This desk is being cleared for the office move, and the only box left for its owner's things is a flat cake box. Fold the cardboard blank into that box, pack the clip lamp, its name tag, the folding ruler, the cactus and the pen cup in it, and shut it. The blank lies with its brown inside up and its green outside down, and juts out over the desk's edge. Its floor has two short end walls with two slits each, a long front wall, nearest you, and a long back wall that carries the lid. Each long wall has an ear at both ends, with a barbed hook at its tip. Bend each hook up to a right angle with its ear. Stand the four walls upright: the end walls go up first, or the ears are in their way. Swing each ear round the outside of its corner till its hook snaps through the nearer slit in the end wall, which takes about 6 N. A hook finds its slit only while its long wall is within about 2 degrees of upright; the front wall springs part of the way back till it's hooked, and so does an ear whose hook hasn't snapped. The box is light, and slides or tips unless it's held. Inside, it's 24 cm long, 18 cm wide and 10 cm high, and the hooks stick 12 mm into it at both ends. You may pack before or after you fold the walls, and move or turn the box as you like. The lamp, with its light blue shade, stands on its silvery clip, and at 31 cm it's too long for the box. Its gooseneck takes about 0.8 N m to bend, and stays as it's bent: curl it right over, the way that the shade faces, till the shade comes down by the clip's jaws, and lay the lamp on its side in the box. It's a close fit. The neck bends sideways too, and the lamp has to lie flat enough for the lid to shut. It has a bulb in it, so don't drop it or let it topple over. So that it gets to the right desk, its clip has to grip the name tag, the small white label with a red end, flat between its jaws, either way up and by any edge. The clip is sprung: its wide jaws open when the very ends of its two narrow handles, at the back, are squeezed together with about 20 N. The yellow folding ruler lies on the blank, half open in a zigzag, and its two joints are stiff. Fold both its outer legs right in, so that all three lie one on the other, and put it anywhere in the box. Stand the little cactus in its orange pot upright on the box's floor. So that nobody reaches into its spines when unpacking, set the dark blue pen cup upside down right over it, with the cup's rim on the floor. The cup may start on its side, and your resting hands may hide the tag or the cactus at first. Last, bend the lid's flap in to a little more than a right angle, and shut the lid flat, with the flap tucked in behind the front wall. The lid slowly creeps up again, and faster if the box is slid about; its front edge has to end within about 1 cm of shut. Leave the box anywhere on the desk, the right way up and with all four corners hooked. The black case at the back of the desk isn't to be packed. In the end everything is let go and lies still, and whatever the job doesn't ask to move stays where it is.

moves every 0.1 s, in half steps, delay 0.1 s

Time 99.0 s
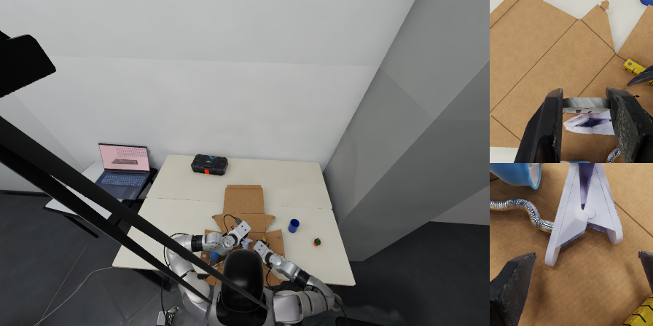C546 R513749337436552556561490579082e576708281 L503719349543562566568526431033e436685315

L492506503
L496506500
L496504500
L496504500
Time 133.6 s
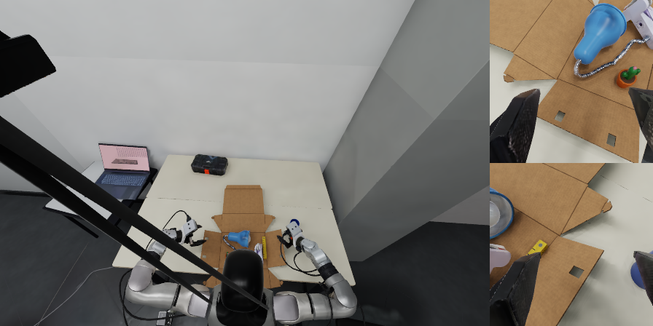C546 R555728350456556570584501554074e584685275 L455715341573559535543501410069e420669281

R589516514508522501500
R563508512508516499500
R555508508504514500500
R550510503502512500500
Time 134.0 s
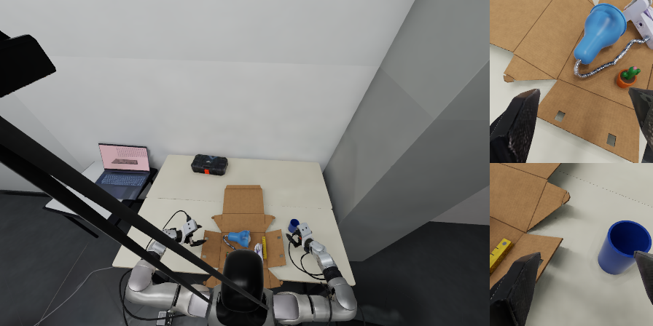C546 R565730352462553576589501545074e584686273 L455715341573559535543501410069e420669281

R552512502502512500500
R546510503502510498500
R540508501502508498500
R534508500500506498500
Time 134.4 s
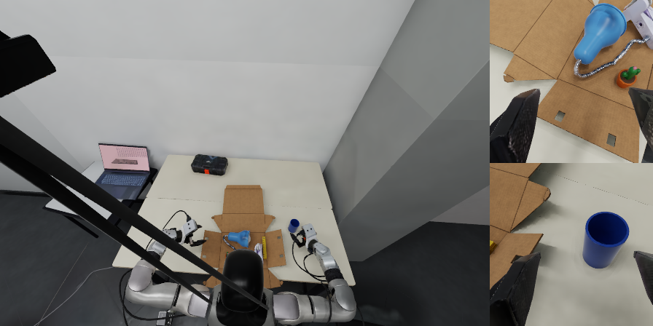C546 R571732353466551579592501539074e584688273 L455715341573559535543501410069e420669281

R530508498500506498500
R528510498500506498500
R528508498
R528510496498506498500
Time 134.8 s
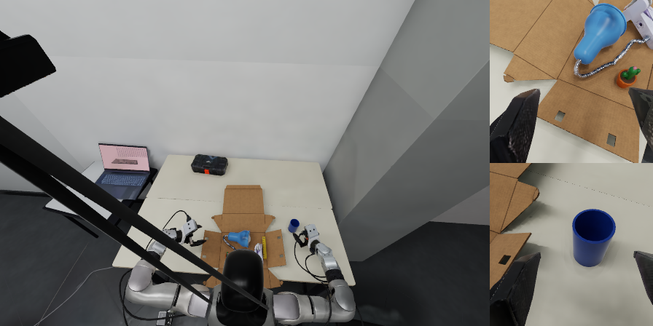C546 R574733354467549581593501537074e584689273 L455715341573559535543501410069e420669281

R524508496
R518504497
R514504497
R512502495
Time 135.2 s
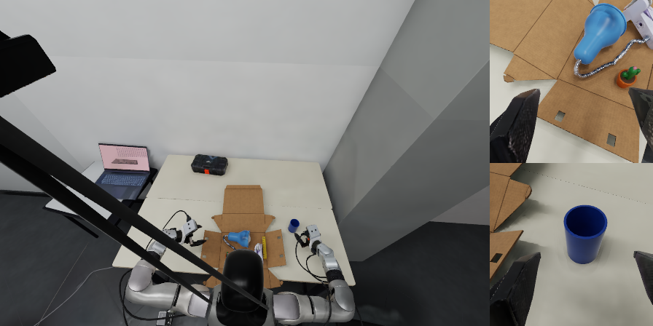C546 R576733354469549581594501535074e584690273 L455715341573559535543501410069e420669281

R510502495
R510504495
R510502497
R508502497
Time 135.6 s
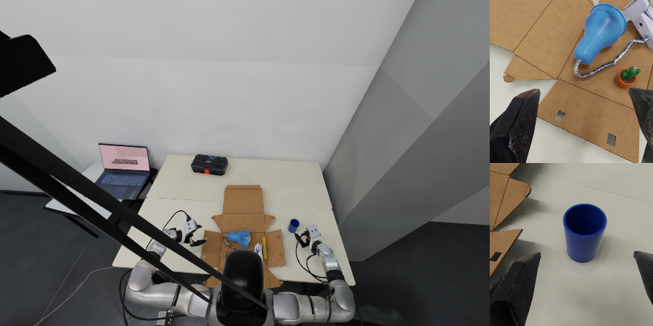C546 R577734353469550581594501535074e584690273 L455715341573559535543501410069e420669281

R504500498
hold
hold
hold
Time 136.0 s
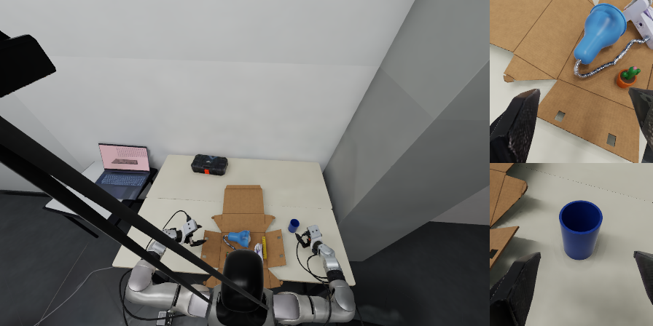C546 R577734353470551581594501534074e583690273 L455715341573559535543501410069e420669281

hold
R492516523502500500496
R483534543
R481548551
R488556537494500496500
R494544524494500496500
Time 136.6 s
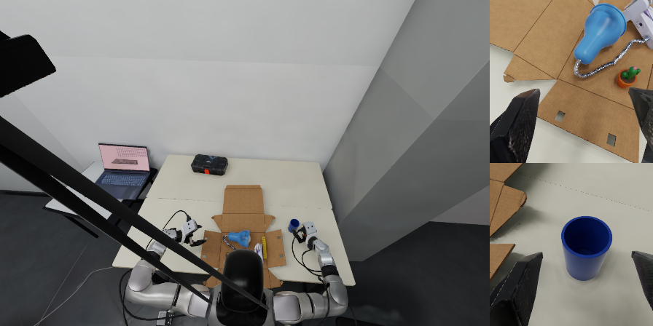C546 R574738362469548582594501535071e581697279 L455715341573559535543501410069e420669281

R491534521494500496500
R489528521
R487524521
R491520515
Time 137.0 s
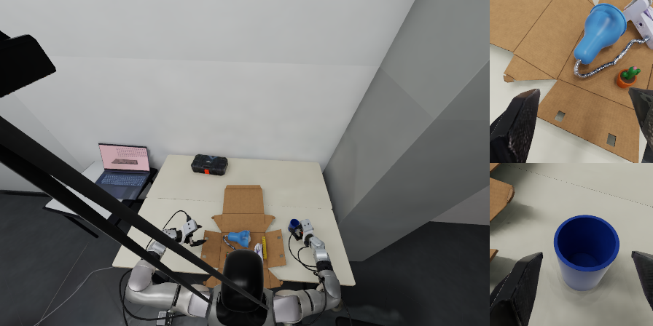C546 R573743366470550581594500534071e579701284 L455715341573559535543501410069e420669281

R491514511
R489512513
R487510515
R487512515
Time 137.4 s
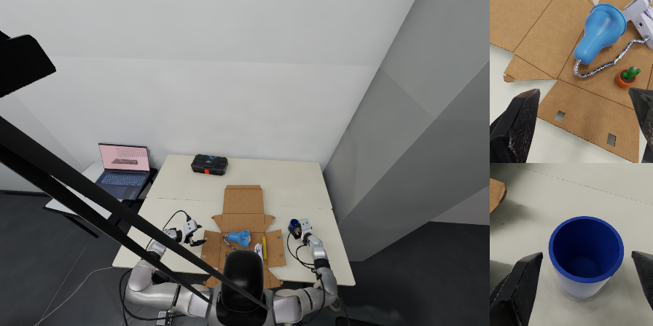C546 R572744367470550581594500534071e578702286 L455715341573559535543501410069e420669281

R489512513
R489508509
R490504505
R490500503
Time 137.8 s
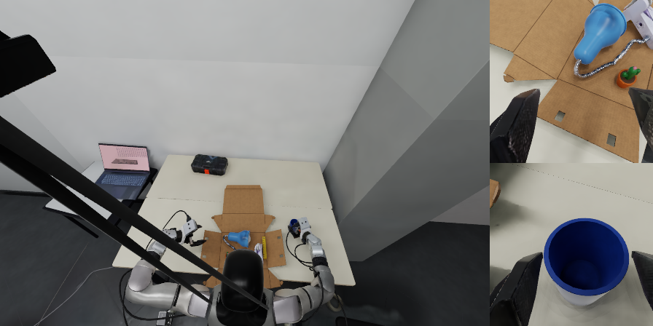C546 R572746369471551581594500534071e576703288 L455715341573559535543501410069e420669281

R488500503
R488500503
R488500503
R490498503
R494498502
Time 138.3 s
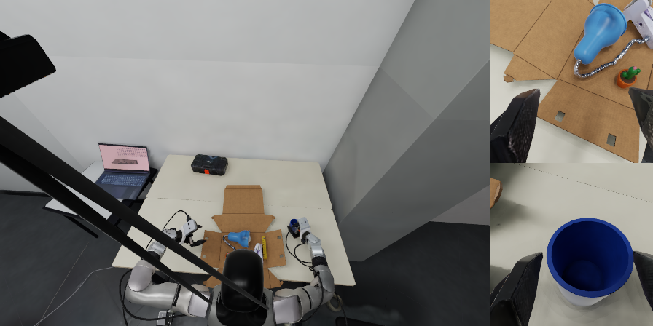C546 R571746369470551581594500535071e576703288 L455715341573559535543501410069e420669281

R496500502
hold
hold
hold
